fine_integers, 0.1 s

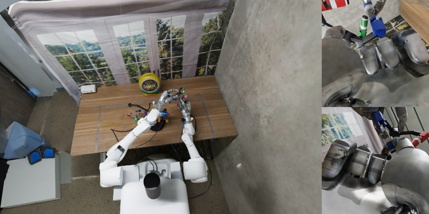R 572 -243 341, 10 52 85, -99 8 7, 13, tips -33 -154 235, -33 -176 236, -11 -149 138, 8 -150 135, 27 -154 126. L 589 -214 396, 8 -100 4, 95 6 -32, 26, tips -53 149 232, -52 184 232, -27 152 133, -6 155 129, 17 164 122. Camera -182 -35 1406, 55 -3 -84, -7 -100 -1
57151,-24258,34063,-3568,5024,14710,1344,-3303,-15384,23514,-3283,-17555,23574,-1111,-14871,13801,840,-14976,13520,2750,-15443,12615,58853,-21428,39585,9523,14354,-14077,2617,-5281,14929,23227,-5169,18410,23249,-2651,15177,13317,-567,15512,12902,1671,16369,12190

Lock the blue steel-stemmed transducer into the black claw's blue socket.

57066,-23773,33763,-3446,5050,14733,0,-3302,-15383,23515,-3282,-17553,23573,-1111,-14871,13801,845,-14966,13531,2750,-15443,12614,58866,-21411,39577,9519,14343,-14087,0,-5285,14915,23231,-5171,18414,23250,-2651,15177,13316,-570,15517,12896,1671,16369,12190
